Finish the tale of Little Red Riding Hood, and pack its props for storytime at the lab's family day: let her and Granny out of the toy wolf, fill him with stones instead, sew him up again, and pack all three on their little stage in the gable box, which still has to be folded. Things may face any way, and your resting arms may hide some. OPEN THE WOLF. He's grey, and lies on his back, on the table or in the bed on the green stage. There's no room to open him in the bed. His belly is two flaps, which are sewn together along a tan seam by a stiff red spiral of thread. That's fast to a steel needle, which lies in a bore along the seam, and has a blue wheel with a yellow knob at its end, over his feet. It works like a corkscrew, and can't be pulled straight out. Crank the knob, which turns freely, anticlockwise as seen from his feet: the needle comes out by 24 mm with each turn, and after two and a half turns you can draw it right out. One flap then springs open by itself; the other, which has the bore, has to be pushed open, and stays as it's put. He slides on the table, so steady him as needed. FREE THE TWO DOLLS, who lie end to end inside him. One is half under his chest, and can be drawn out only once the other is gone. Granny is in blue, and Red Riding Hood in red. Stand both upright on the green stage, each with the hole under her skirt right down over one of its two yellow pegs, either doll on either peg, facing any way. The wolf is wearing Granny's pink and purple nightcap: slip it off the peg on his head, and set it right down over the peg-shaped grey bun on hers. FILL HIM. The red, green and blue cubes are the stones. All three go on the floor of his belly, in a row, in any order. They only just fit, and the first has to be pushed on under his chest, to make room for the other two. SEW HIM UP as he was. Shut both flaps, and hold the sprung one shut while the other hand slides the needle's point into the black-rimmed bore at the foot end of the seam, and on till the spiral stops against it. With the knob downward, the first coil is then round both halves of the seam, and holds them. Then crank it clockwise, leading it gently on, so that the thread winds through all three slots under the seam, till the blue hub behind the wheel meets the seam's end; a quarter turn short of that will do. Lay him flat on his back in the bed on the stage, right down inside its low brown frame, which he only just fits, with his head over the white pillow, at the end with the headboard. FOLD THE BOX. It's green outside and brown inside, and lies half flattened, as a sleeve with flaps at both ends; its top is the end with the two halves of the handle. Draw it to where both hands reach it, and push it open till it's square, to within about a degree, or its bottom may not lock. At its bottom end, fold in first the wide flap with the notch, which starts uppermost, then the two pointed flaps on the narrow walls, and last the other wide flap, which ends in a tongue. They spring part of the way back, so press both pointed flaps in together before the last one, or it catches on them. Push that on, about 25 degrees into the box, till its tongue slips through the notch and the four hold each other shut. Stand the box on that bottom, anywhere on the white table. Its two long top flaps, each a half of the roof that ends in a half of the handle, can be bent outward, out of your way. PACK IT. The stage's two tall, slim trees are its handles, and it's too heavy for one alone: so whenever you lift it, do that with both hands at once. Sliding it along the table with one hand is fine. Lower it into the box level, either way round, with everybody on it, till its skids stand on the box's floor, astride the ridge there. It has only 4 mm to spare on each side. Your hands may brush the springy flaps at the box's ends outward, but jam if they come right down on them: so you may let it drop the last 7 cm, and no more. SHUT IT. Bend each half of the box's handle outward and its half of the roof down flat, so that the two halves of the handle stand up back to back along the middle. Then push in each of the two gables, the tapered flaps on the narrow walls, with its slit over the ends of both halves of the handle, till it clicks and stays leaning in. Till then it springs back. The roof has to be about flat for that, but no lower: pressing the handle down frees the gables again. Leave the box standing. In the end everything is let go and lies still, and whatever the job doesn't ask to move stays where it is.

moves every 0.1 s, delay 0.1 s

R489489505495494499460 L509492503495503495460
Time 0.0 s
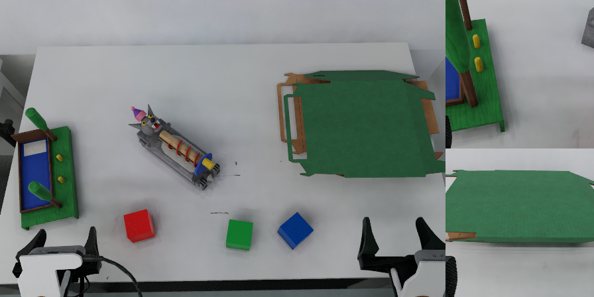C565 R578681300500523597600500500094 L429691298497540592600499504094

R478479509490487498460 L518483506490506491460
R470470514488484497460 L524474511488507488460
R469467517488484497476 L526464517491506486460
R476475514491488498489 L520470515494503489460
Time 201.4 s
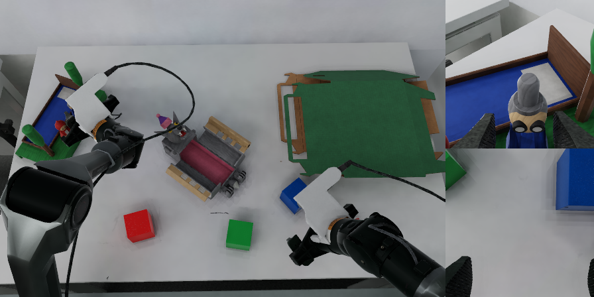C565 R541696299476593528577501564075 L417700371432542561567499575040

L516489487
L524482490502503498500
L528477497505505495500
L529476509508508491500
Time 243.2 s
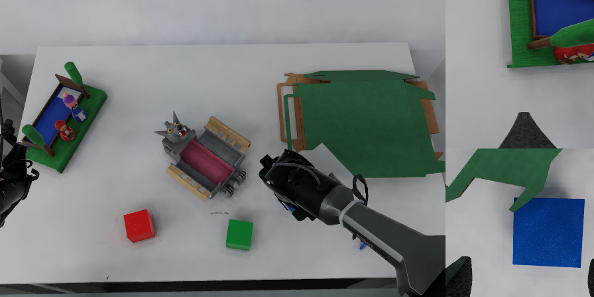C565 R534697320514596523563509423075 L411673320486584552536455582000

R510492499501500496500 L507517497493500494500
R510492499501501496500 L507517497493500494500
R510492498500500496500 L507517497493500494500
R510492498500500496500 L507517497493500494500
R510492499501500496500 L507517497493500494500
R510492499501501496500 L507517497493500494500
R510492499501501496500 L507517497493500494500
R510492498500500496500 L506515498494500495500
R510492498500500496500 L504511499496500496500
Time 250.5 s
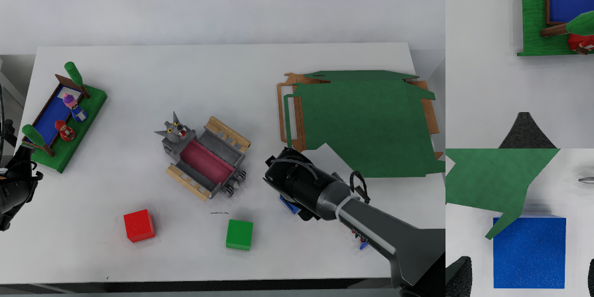C565 R539700320521596519562502422075 L413678319490588547533458585000

R502512501
R502512501
R503513501
R503514501
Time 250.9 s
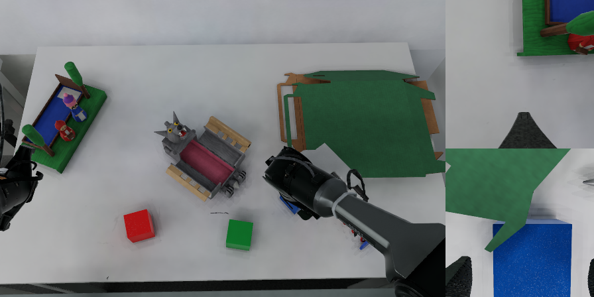C565 R539702320522596518562501421075 L413678319490588547533458585000

R503514501
R503510501
R503508500
R503506500
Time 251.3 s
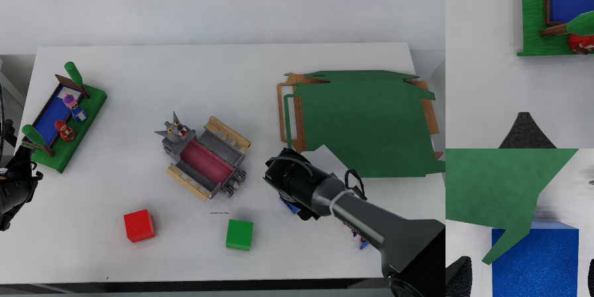C565 R539705321521596518562501422075 L413678319490588547533458585000

R503505499
R503505499
R502505499
R503505499
R502505499
R502505499
R502505499
R502505499
R502505499
R502504500
R502503500
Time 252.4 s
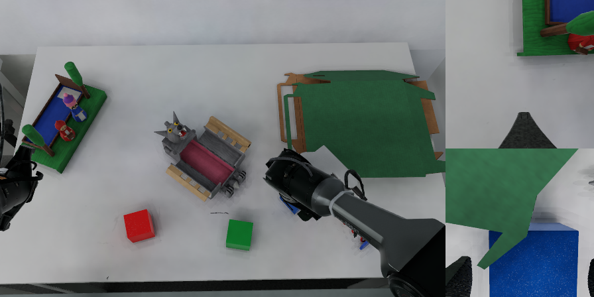C565 R540706320522596517562500422075 L413678319490588547533458585000

hold
hold
hold
hold
R500500500500499500460
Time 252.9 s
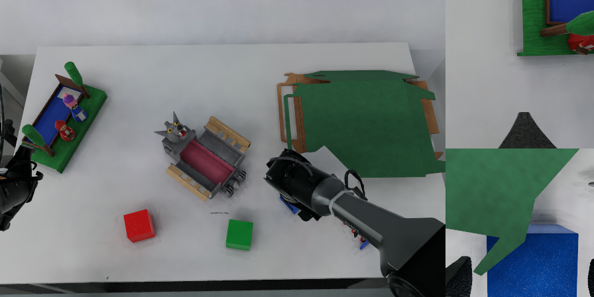C565 R540706321522596517562500422075 L413678319490588547533458585000

R500500500500499500460
R500500500500499500460
R500500500500500500460
R500500500500500500460
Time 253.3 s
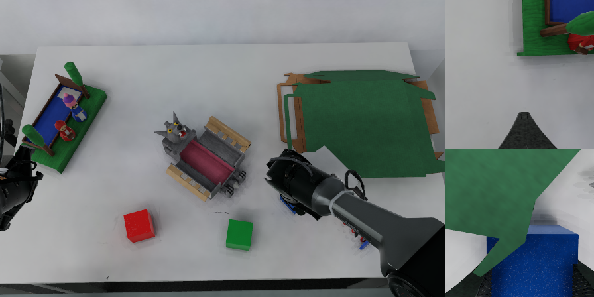C565 R540706321522596517562500422047 L413678319490588547533458585000

R500500500500500500460
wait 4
R499491492
R497483484
R493470483503499502490
R490462484505499503490
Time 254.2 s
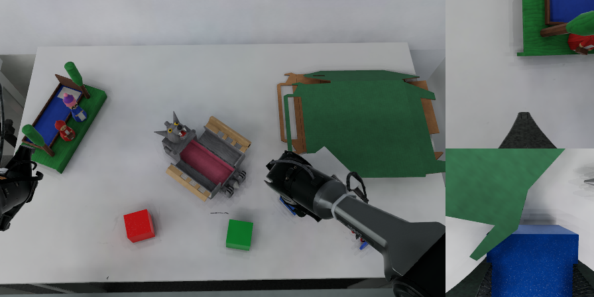C565 R539703319521596519564501423047 L413678319490588547533458585000

R485463493505493504490
R481466501505487503490
R476470509504481502490
R474473511503477501490
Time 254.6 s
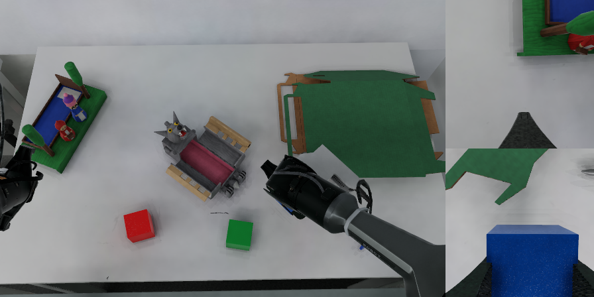C565 R535694317516595525570507429047 L413678319490588547533458585000

R474477513503475500490
R473480513503474500490
R472483513503474500490
R471484513504474501490
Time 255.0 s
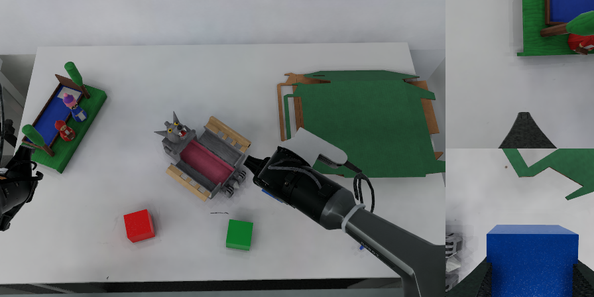C565 R528688321509595531587507451047 L413678319490588547533458585000

R470484513504474502490
R468484514504474503490
R466484515505474503490
R465484515505474504490
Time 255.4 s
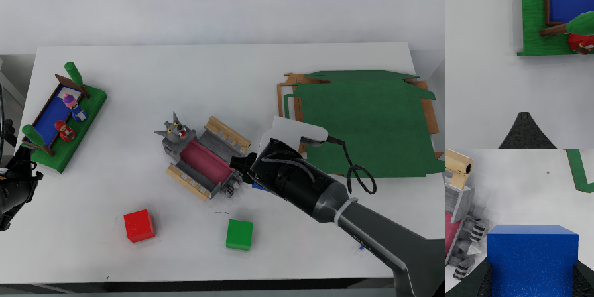C565 R522685325503594533597505477047 L413678319490588547533458585000

R465484515505474504490
R465483515505474505490
R465482515506474505490
R465480516506475506490
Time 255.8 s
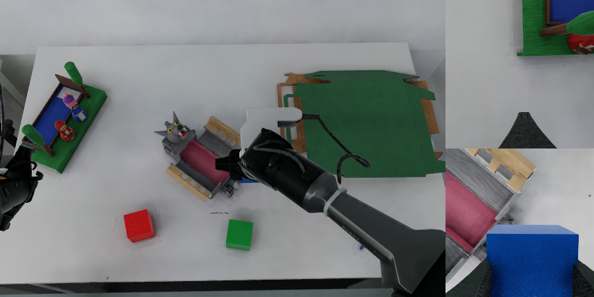C565 R515684328495594533600504506047 L413678319490588547533458585000

R465480516507475506490
R465479516507475506490
R465480516507475506490
R465479516507475507490
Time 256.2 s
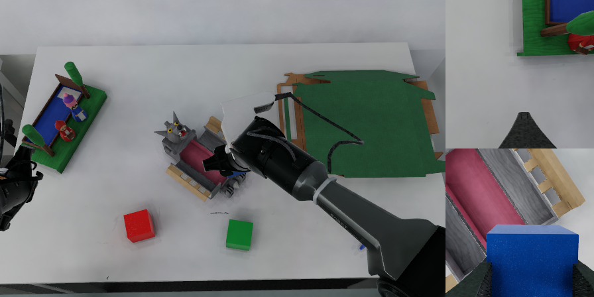C565 R507683332487594532594502534047 L413678319490588547533458585000

R465480515507475507490
R465480515507476507490
R465482515507476507490
R465483514506476507490
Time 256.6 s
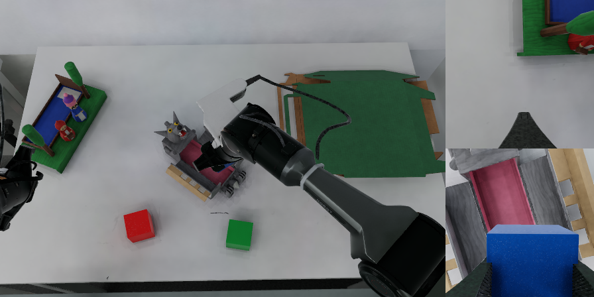C565 R500683336479594528581500559047 L413678319490588547533458585000

R468489512505478507490
R471494510504481506490
R477491506503488507490
R482490505502494507490
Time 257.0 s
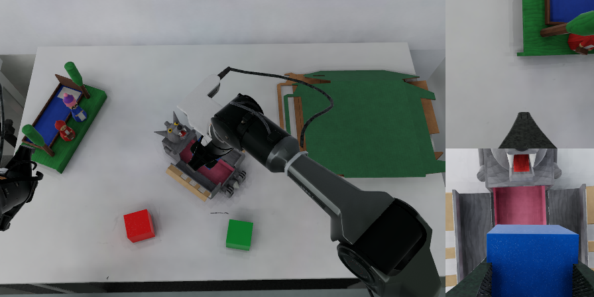C565 R494688340475594522564499577047 L413678319490588547533458585000

R485488504502498508490
R486488503502500508490
R486487502502501508490
R486486503502501508490
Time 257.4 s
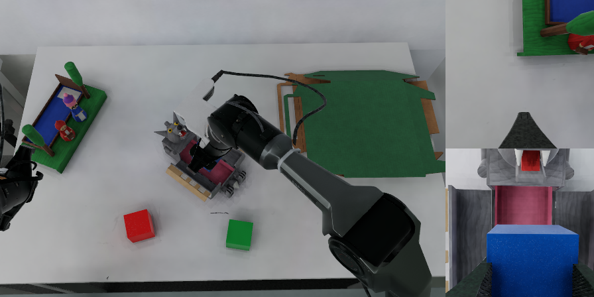C565 R494692340476595519561499579047 L413678319490588547533458585000

R486486502502501508490
R486486502502501508490
R486486503502501508490
R486484503502501508490
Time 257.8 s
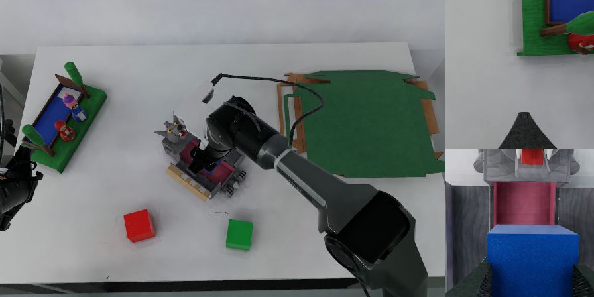C565 R494695340478596517561500579047 L413678319490588547533458585000

R486481503503501509490
R486478503503501509490
R485476503504501509490
R486476503504501509490
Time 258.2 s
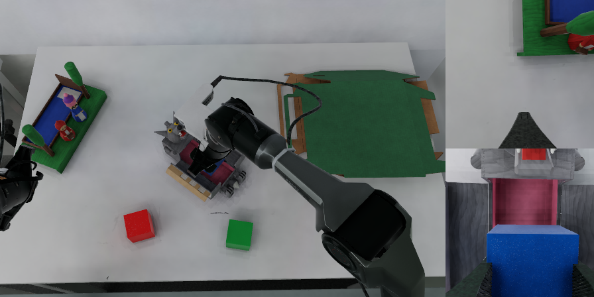C565 R494696340479596516561500579047 L413678319490588547533458585000

R485476503504501510490
R485476502504501510490
R485476502504501510490
R485476503504501509490
R486476503504501509490
R485476502503501510490
R485476502503501510490
R485476502504501509490
R486476503504501509490
R486476503504501509490
R485476502504501509490
R485476502503501510490
R486476502504501510490
R486476502504500509490
R486476503504501509490
R486476503504501509490
R486476502503501509490
R486476502503501509490
R486476502504501509490
R486476502503501509490
R485476502503501510490
R487477502503501509490
R489479503503501508490
R489478503503501508490
R488478503503501508490
R488478502503501508490
R488478502503501509490
R488477502503501509490
R488477502503501509490
R488477502503501508490
R488477502503501508490
R488477502503501509490
R488477502503501509490
R488477502503501509490
R488477502503501508490
R488477502503501508490
R489479502503501508490
R489479502503501507490
R489480502503501507490
R489480502503501507490
R490480502503501507490
R490480502503501507490
R490480502503501507490
R490480502503501507490
R490480502503501507490
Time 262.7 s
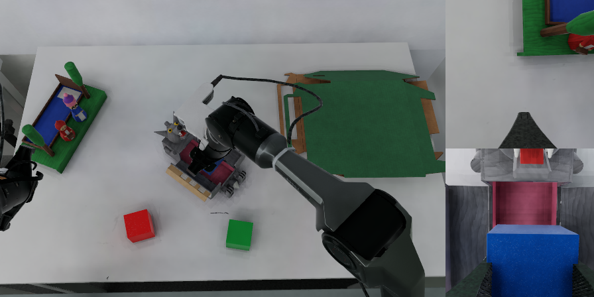C565 R494696340478596516561501579047 L413678319490588547533458585000

R491483502503501506490
R493489502503500504490
R495495502
R496497501
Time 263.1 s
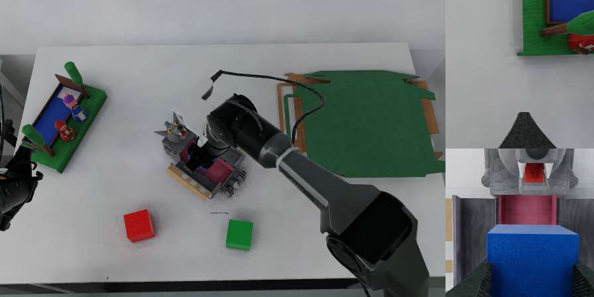C565 R492692340474595519562501579047 L413678319490588547533458585000

R497498500
R497498500
R497498500
R497498500
R497498500
R497499500
R497499500
R497499500
R497499500
R497499500
R497499500
R498499500
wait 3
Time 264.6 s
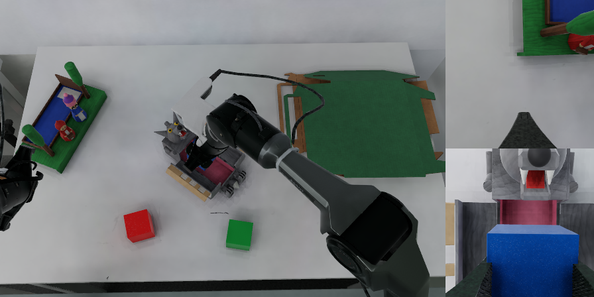C565 R491691341473594520561501579047 L413678319490588547533458585000

R501504499499500499490
R503508498498500497490
R505512497497500496490
R506515496497500495490
R508518496496500494490
R509520495496500493490
R509520496497500494490
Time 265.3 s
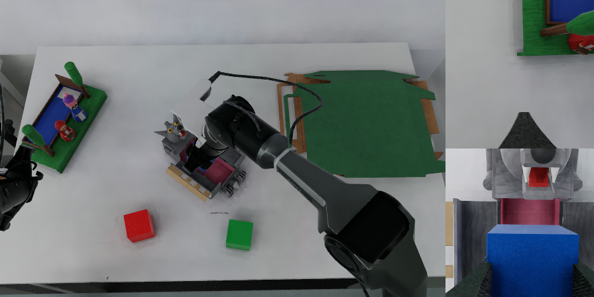C565 R491693340474595518561501579047 L413678319490588547533458585000

R508519496497500495490
R507518497497500496490
R505517498498500496490
R505517499499500497490
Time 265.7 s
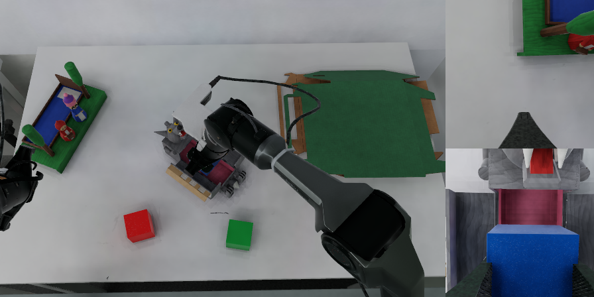C565 R492696340476596517561501579047 L413678319490588547533458585000

R505518499
R505518499499500497490
R505518499499500497490
R505518498499500497490
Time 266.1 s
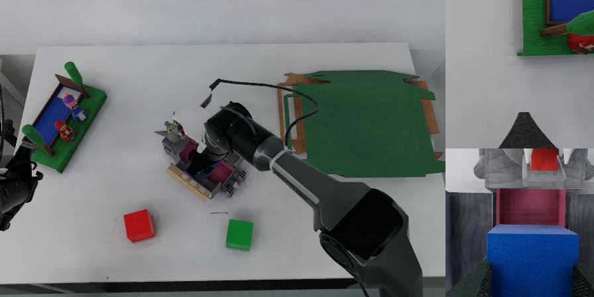C565 R492699340476596517561501579047 L413678319490588547533458585000

R505518498499500497490
R505515498499500497490
R505512498499500497490
R505510498498500497490
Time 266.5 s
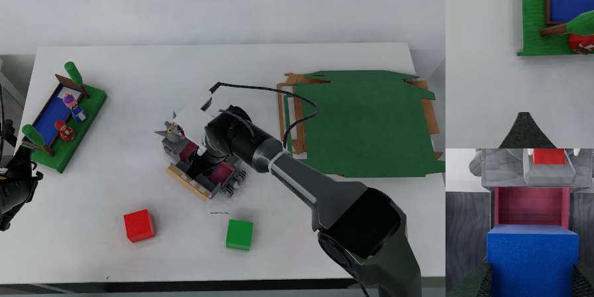C565 R492702340476596517562501579047 L413678319490588547533458585000

R505509498498499497490
R505509498499499497490
R505508498499500497490
R505508498499500497490
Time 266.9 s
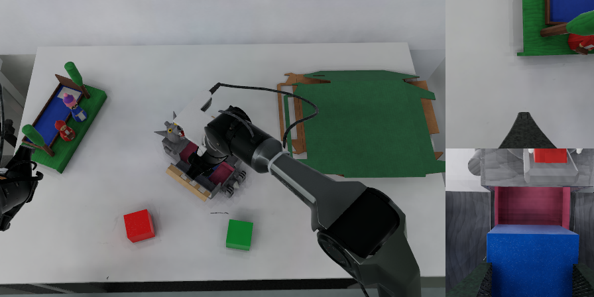C565 R492702340476596517562501579047 L413678319490588547533458585000

R505508498499500497490
R505508498499500497490
R505508498499500497490
R505508498499500497490
R505508498499500497490
R505507498
R504505499
R502503499
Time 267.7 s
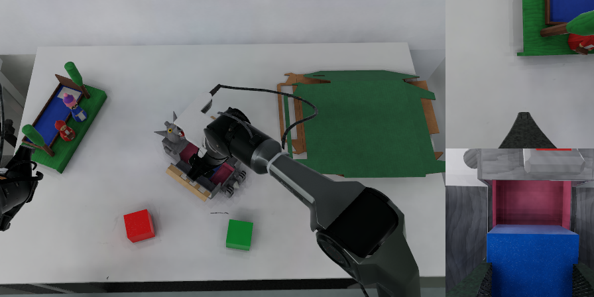C565 R493704340478596517562500579047 L413678319490588547533458585000

R502501500
R502501500
R502501500
R502501499
R502501499
R502502500
R502501500
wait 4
R496500504
R490499508
R491498507
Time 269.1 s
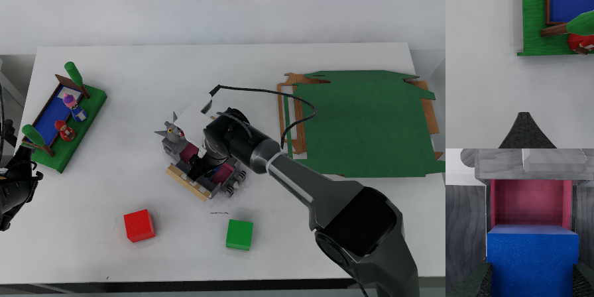C565 R492704340479596517561500579047 L413678319490588547533458585000

R490496507
R490496506
R490495506
R493495503
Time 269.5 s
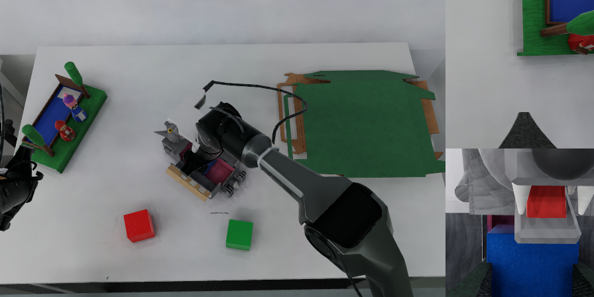C565 R489705343479596516562500579047 L413678319490588547533458585000

R493496503
R493496503
R492496504
R492497504
